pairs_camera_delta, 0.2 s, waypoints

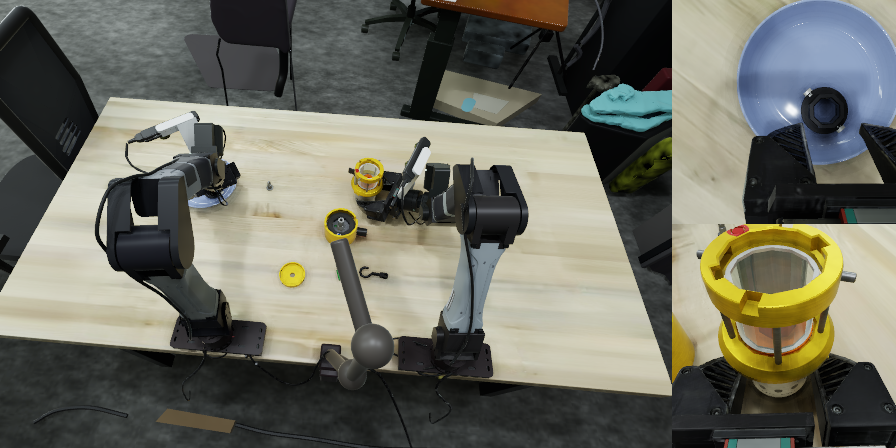R 80 -85 998, -85 -20 49, 44 -77 46, 56. L -327 -104 964, -31 2 95, 85 -44 29, 55. Camera 846, 2 -50 -87

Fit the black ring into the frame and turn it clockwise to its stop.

R: position x=+0 y=+0 z=-1 rotation rx=+0.0 ry=-0.3 rz=-0.1 grip=-41 | L: position x=-3 y=+3 z=+12 rotation rx=+0.1 ry=+1.0 rz=+1.0 grip=-1
